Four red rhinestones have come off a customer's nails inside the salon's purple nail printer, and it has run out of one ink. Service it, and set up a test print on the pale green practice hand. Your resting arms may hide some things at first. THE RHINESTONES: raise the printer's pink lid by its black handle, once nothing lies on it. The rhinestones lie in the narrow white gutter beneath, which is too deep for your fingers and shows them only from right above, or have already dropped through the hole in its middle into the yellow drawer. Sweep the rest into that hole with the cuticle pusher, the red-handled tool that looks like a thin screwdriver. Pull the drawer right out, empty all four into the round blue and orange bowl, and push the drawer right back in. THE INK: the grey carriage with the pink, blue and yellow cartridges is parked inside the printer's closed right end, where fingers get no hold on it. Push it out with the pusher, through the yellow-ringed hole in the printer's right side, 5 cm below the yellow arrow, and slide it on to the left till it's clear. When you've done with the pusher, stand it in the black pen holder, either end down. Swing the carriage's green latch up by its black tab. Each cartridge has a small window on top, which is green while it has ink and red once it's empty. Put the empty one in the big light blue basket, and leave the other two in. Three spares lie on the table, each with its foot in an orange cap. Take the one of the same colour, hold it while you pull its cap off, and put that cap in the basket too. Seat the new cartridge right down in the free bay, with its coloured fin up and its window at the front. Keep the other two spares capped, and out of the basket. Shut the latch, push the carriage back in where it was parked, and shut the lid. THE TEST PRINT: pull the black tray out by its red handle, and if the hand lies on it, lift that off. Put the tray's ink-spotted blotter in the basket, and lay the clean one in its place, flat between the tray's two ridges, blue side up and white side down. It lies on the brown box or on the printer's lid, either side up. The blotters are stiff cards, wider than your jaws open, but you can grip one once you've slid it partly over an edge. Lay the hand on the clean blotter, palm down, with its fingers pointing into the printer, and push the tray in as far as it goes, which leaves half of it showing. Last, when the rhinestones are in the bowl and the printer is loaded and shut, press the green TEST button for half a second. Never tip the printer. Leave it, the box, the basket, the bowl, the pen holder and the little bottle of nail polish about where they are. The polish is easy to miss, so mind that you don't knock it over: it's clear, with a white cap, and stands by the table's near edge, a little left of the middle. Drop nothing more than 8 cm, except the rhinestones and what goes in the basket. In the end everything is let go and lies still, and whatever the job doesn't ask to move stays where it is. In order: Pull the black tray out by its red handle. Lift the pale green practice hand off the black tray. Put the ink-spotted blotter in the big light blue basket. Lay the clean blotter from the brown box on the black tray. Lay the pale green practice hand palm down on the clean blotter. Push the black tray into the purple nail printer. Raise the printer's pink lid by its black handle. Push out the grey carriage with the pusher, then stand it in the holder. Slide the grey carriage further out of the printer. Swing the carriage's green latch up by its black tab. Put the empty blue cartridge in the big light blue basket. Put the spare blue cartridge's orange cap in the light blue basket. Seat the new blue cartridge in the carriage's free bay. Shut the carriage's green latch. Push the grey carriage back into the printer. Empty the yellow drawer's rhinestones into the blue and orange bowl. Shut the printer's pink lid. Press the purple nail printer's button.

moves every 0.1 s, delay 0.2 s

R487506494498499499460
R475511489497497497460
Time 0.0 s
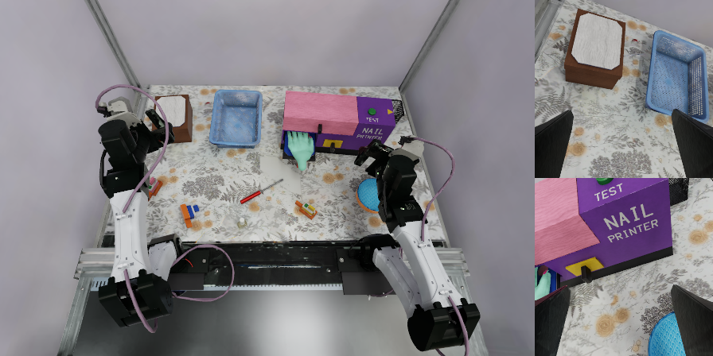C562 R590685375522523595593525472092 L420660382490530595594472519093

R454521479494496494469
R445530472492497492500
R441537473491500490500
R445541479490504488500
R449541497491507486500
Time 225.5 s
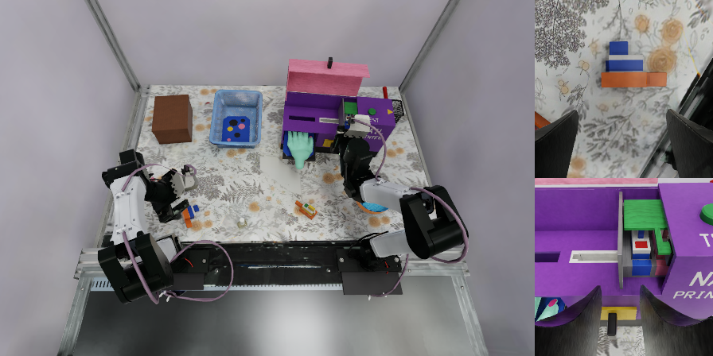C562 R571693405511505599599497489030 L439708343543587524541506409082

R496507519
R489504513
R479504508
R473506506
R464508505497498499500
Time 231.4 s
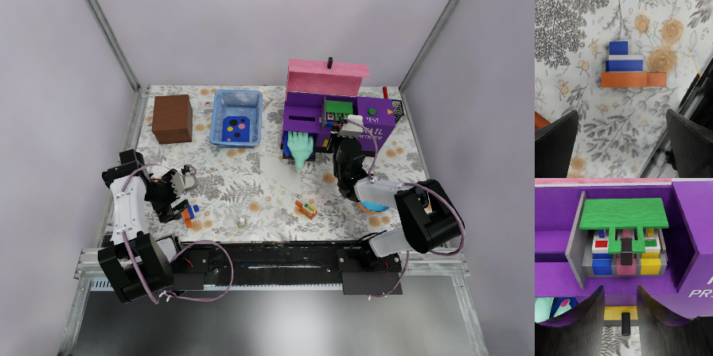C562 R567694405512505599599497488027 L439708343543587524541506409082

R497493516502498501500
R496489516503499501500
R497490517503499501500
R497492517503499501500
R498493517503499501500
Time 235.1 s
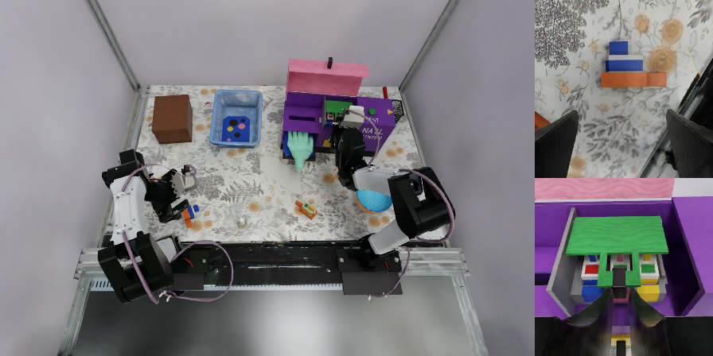C562 R569694414512505599599497489012 L439708343543587524541506409082

R500493499499500500504
R500486499497500500500
R500478500496500500500
R500472501496500501500
R500466504497500501500
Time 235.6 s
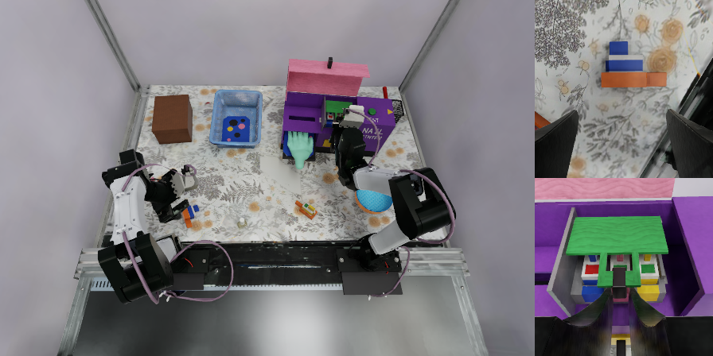C562 R569693414512507599599496489012 L439708343543587524541506409082

R500461507499499501500
R500456511501499501500
R500452515503499501500
R501448520505500502500
R502445525507500503500
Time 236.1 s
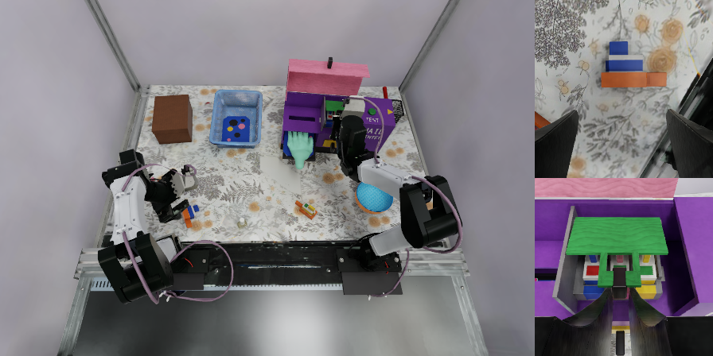C562 R568691413512520597599493489012 L439708343543587524541506409082

R504443531509501504500
R505445535510501504500
R506460533506501502500
R505477527501501501500
R505487518
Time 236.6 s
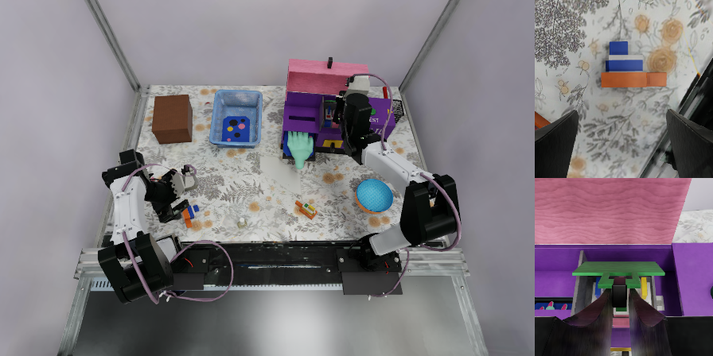C562 R568677421510519598599496490012 L439708343543587524541506409082

R504490516
R504492516499500500500
R504492518
R504493515
R504495512
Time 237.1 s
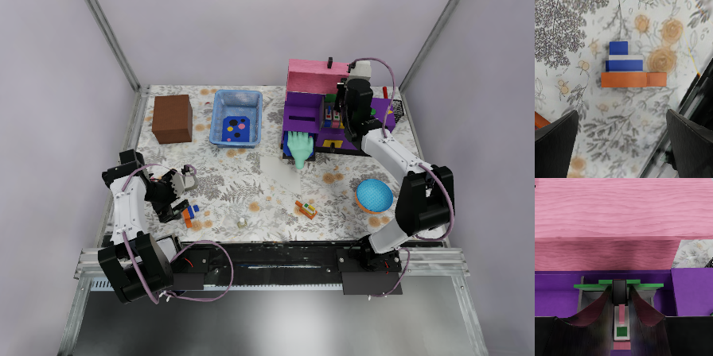C562 R568673427511521597599496490012 L439708343543587524541506409082

R504496512500500500500
R504496514
R504496514
R504497514500500500500
R503497512
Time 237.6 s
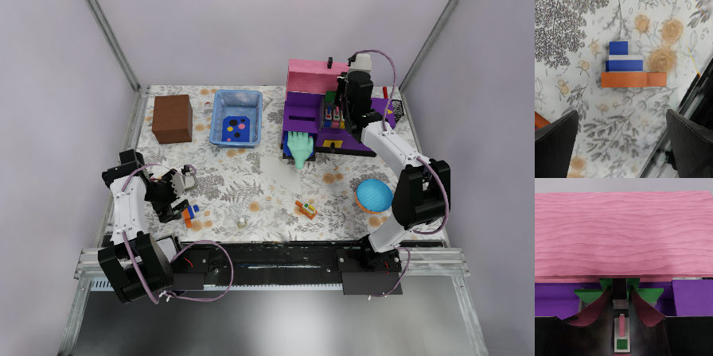C562 R568672431511523597599496490012 L439708343543587524541506409082

R503497509
R503497507
R503497505
R503497505
R503497505
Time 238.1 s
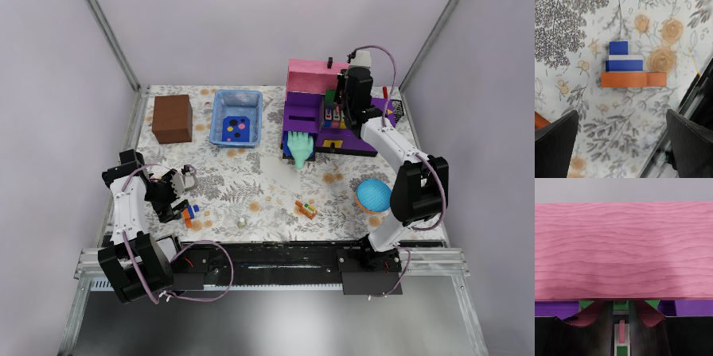C562 R568672433511524596599496490012 L439708343543587524541506409082

R503497505
R503497505
R503497505
R503497504
R502497503
R502497502
R502497501
R502497501
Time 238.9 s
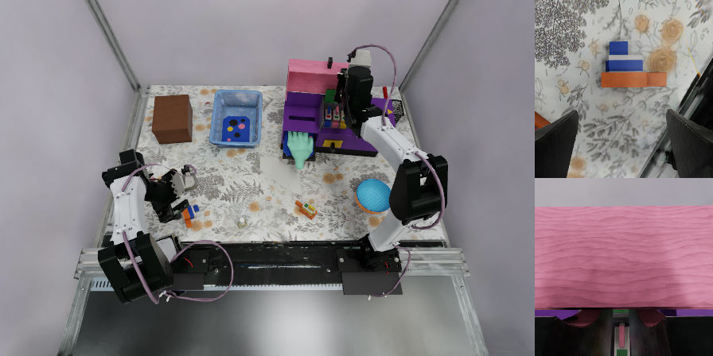C562 R569672434510524596599496491012 L439708343543587524541506409082

R502497501
R502497501
R502497500
R502497500
R502497500
R502497500
R502497500
R502497500501501500517
R502497500501501500517
R501498499501501500514
R499501497
R497502496
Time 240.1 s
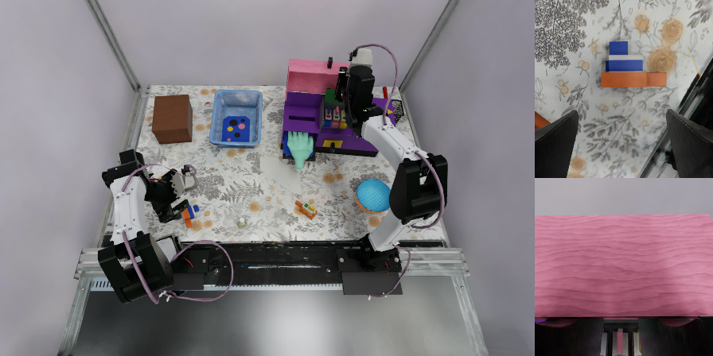C562 R569671435510522597599497490027 L439708343543587524541506409082

R497503496
R497503496
R496502483
R495501471
R485507456496500500500
R477513444494501500500
R471522455493501501500
R473537470490501501500
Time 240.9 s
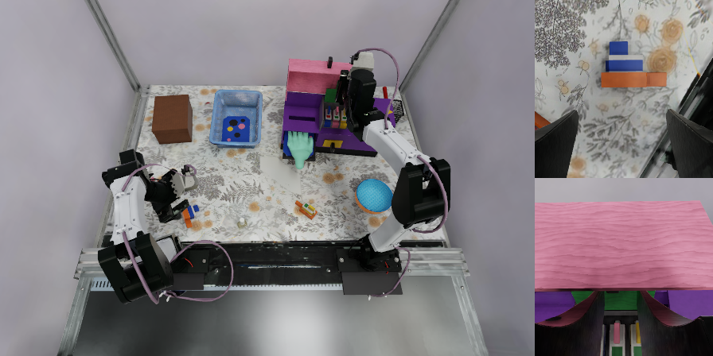C562 R569671431510521597599496490028 L439708343543587524541506409082

R488546488489503500500
R498549497490504500500
R500541497492503499500
R500530493493503500500
R500519490495502500500
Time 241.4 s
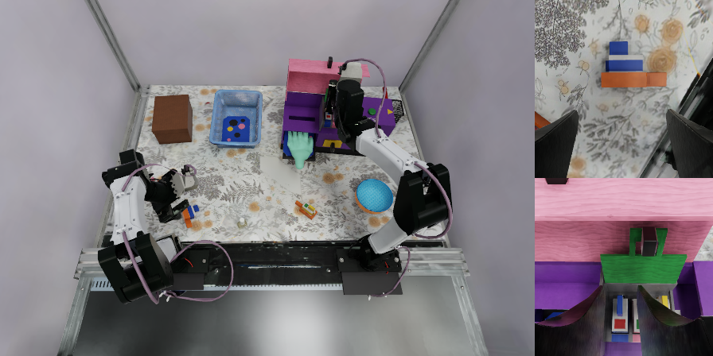C562 R561677426508524597600497492028 L439708343543587524541506409082

R500515489496502500500
R500515489495502500500
R500517488495502500500
R500518488494502500500
R500518488494502500500
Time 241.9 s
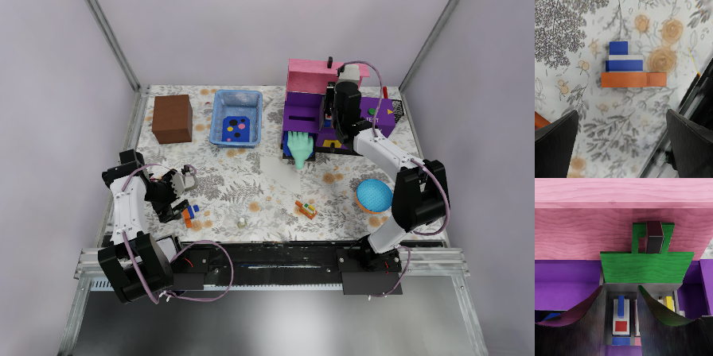C562 R561678427508524597600497492028 L439708343543587524541506409082

R500518488494502500500
R500518488494502500500
R500518488494502500500
R500519488494502500500
R500519488494502500500
R501517489494502500500
R501514490495502499500
R501513490495502499500
R501513490495502499500
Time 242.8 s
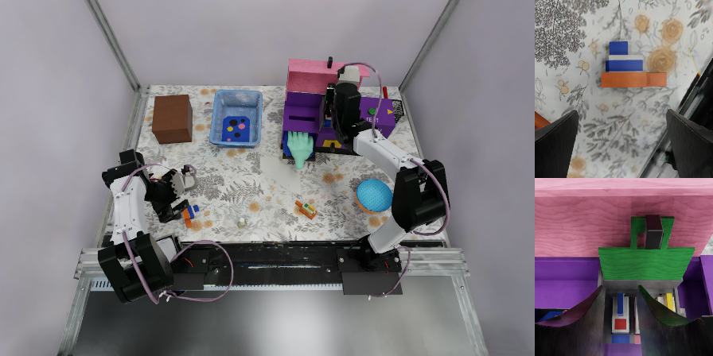C562 R561680426509525596600497492028 L439708343543587524541506409082

R500513490495502499500
R500513490495501499500
R500513490495501499500
R499513490495501499500
R499513490495501499500
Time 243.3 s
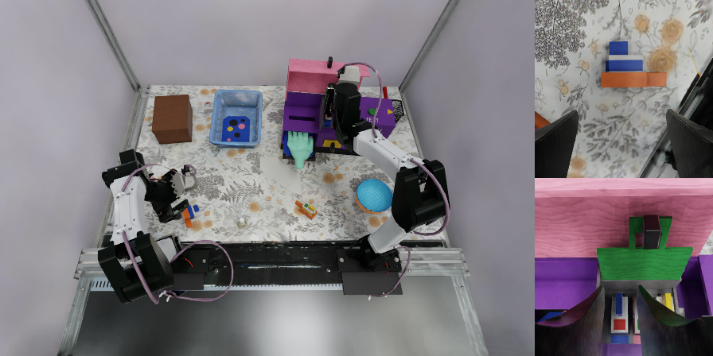C562 R562680426510525596600497491028 L439708343543587524541506409082

R500513490495501499500
R500513490495501499500
R499519491495501499491 L502508502
R497525491495501499491 L505516504
R497529493495501499493 L507523505
R496530494495501499500 L508525506
R496525495496501500500 L504518508
R497521495497501500500 L502515508
R497518495497501500500 L501513508
